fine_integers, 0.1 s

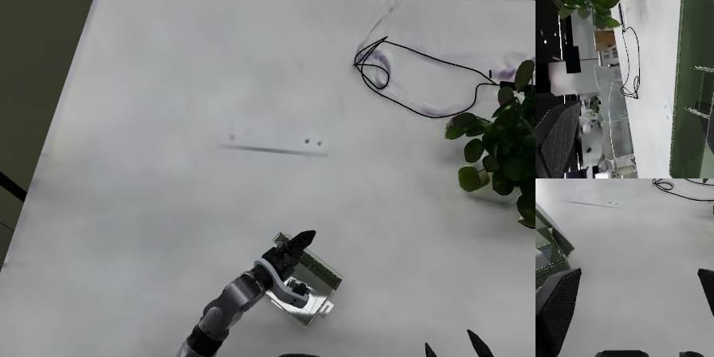R 168 -284 179, 90 36 -26, 36 -93 -6, 82. L 323 -10 182, 70 -68 -24, -17 17 -97, 82. Camera 60 55 1057, 42 3 -91, 9 -100 2
16787,-28376,17941,-22706,-3705,-17241,8220,32344,-1049,18211,-8401,19840,-15529,8220

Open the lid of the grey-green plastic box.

16787,-28371,17948,-22703,-3708,-17242,8220,33604,-1475,18375,-8201,20007,-15682,8220
